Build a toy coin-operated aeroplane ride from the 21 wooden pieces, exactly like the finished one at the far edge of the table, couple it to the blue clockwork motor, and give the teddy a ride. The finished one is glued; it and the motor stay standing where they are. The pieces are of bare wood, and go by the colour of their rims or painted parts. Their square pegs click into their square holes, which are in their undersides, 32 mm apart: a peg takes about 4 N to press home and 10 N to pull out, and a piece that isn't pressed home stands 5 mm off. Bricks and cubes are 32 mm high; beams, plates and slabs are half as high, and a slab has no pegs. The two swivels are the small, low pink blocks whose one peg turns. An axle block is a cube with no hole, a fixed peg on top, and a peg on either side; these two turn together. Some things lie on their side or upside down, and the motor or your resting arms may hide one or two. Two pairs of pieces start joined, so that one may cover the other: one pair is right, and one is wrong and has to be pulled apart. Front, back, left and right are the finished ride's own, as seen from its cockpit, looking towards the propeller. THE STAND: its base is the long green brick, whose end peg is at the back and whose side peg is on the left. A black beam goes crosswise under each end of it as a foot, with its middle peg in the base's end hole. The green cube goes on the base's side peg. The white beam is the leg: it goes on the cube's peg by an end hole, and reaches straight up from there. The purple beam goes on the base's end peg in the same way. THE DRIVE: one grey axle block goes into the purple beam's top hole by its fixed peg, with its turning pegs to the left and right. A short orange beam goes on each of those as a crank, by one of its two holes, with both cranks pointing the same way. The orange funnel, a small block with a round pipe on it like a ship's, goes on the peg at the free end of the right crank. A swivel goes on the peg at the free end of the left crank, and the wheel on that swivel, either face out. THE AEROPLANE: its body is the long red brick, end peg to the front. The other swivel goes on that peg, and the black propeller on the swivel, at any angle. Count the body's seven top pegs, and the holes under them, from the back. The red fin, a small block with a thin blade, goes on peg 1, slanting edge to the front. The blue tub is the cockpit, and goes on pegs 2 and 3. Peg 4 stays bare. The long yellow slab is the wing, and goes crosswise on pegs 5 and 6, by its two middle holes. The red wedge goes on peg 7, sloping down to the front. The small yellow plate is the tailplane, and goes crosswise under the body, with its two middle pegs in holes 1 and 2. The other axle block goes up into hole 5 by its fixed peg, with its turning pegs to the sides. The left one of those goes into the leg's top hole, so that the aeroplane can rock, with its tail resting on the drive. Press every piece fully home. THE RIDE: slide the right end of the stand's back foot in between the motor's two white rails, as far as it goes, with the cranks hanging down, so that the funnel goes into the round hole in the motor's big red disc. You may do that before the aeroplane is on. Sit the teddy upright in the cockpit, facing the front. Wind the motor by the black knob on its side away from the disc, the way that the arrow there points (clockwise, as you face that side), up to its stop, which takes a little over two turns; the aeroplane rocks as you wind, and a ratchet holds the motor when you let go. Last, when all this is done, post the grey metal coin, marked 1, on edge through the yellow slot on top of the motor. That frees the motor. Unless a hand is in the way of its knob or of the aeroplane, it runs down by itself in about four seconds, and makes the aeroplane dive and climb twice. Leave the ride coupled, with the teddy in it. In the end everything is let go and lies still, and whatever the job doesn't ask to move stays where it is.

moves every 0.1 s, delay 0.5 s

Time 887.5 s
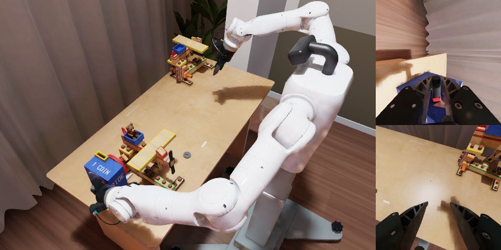C545 R531703554464593510526500597049e632628544 L407725396434555551456417533017e517654341

L501502500
L501502500
L501502500
L501502500
